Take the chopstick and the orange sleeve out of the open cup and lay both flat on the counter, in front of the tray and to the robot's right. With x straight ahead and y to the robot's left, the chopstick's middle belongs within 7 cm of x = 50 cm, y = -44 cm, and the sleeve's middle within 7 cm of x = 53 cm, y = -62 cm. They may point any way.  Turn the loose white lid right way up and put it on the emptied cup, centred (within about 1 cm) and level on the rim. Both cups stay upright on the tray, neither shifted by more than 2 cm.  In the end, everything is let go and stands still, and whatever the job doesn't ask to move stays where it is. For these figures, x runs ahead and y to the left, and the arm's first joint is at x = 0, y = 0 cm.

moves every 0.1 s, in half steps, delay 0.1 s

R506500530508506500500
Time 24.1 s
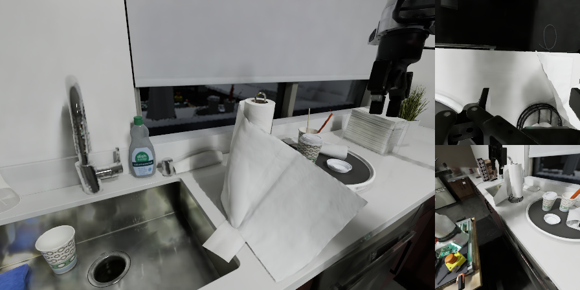C524 R594532365495597476415483449089e644453272

R513500558516514500500
R519500586524520500500
R526502600526524498500
R528502604528524498500
R528500608528526498500
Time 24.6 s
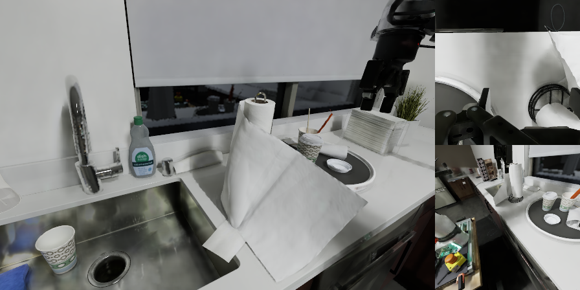C524 R595532376492599487412487455089e644453273

R528500608528526498500
R528498610528526498500
R521498580520518498500
R521498580520518496500
R523498588524522496500
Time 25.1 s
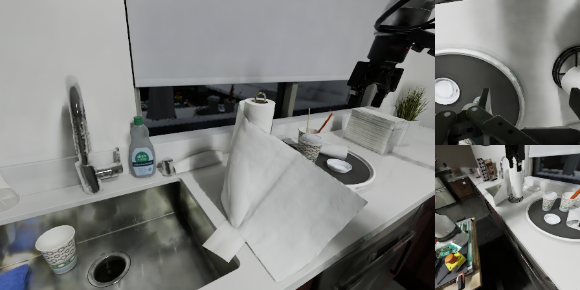C524 R599532392491600504406493466089e643453276

R526496602528524496500
R521498578520518498500
R523498580520518498500
R523498588522520498500
R528496602526524498500
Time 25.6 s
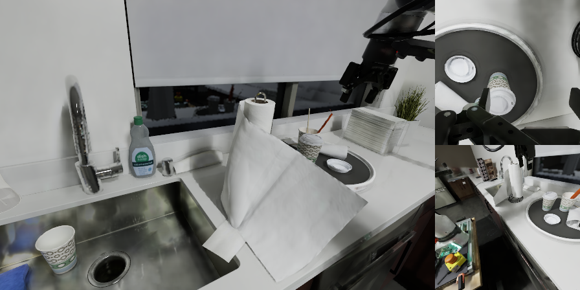C524 R602532406493598518403497476089e641453280

R521498580520518498500
R523500582520520498500
R523498590522522498500
R528496602526524498500
R521498580520518498500
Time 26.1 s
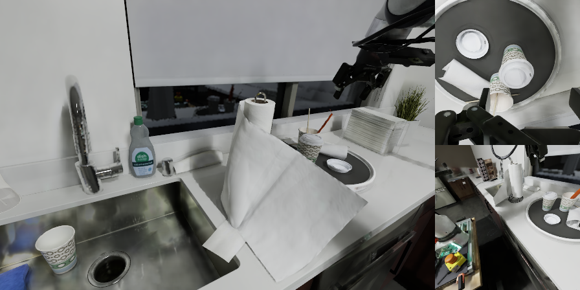C524 R605532421496594533401499489089e640454285

R521498582520518498500
R523496590524520498500
R526496596526522498500
R521498580520518498500
R519500572518516498500
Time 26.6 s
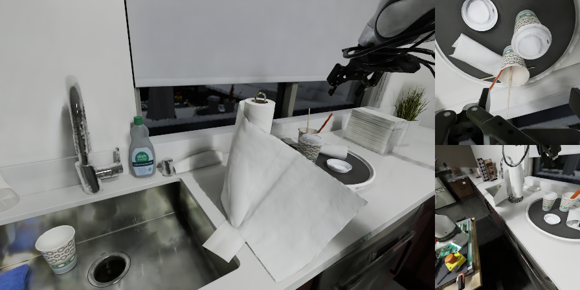C524 R608532434500590545400501499089e638455291

R517498566516514498500
R517496562516514498500
R515496556514512500500
R515496550512510500500
R513496542510508500500
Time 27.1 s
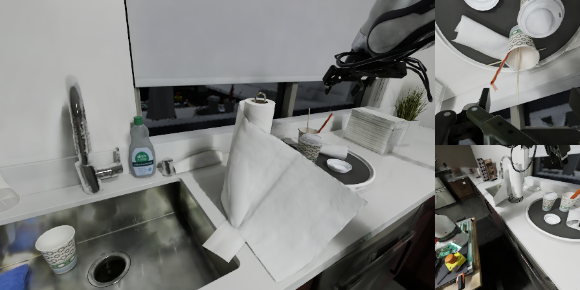C524 R610532444505585553400500508089e637457297

R513494538510508498500
R513494534508506498500
R511496534508506498500
R513496534508506498500
R510498528508504498500
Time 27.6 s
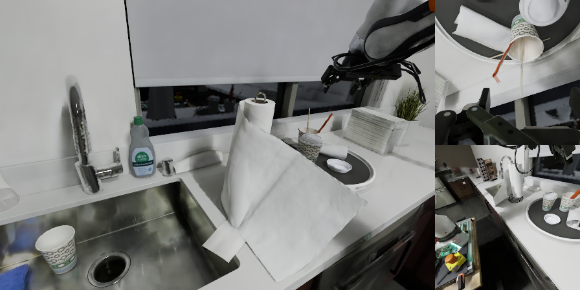C524 R611532449506583556401500512089e636458300

R508498522506504498500
R508498516
R506496514
R506496512
R506496512
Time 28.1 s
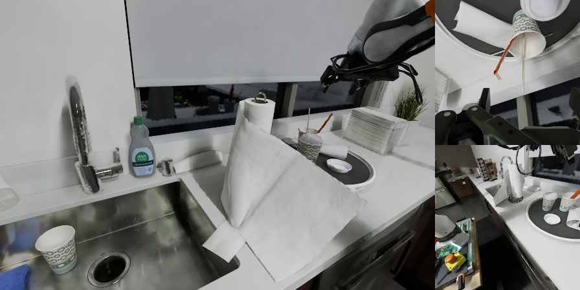C524 R612532450507582557401500513089e636458301

R506498510
R504500508
R502500504
hold
hold
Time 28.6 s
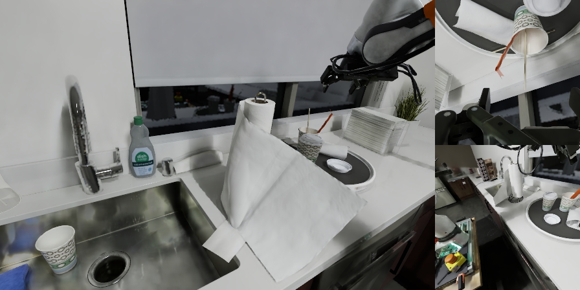C524 R613532452508581558401500514089e635459302

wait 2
R492516518506506494491
R485532536510512490491
R475552554514518484480
R463564567516522482487
R461562571518522482490
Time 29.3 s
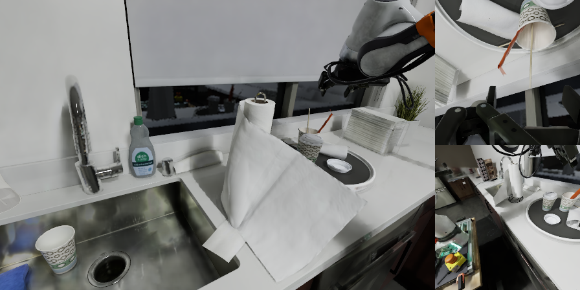C524 R612536456517577561402506520071e633461307

R463560575518524482486
R469556576518526480486
R473550574518526478490
R477550576518526478487
R481552580518526478487
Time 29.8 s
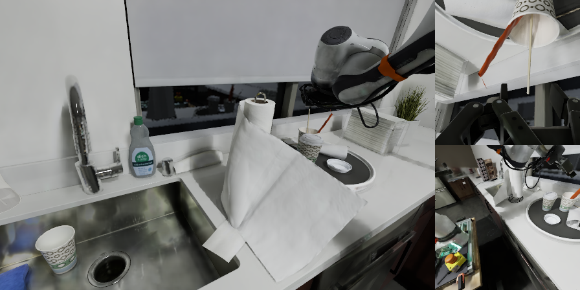C524 R606548468534567566407513534052e623471320

R485552584518524478487
R489536566514518482494
R503536566510514486500
R517532564508510490500
R527528564506508492500
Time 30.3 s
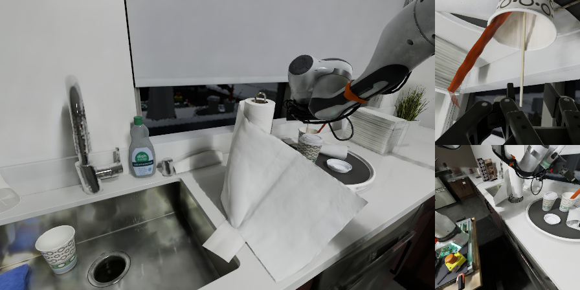C524 R604559479547558566413519546039e614484331

R529528558504508494500
R527526550502506496500
R521522540
R515518532
R510514524
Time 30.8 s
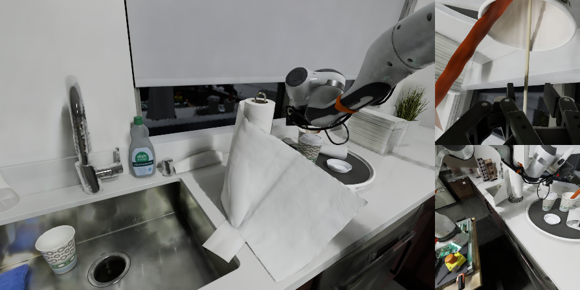C524 R609565488551554567415520549039e613494338

R506512518
R506510516
R506510514
R506512514
R504512512
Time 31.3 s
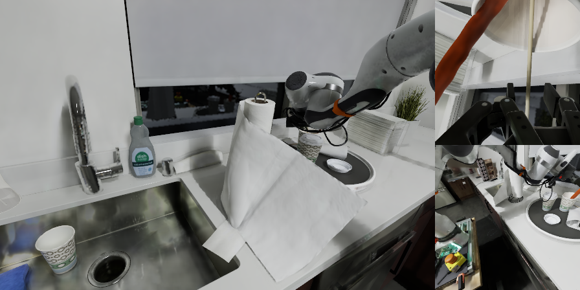C524 R612567492552553567416520550039e614498341

R500508508
R496506504
R496504502
R496502500
hold
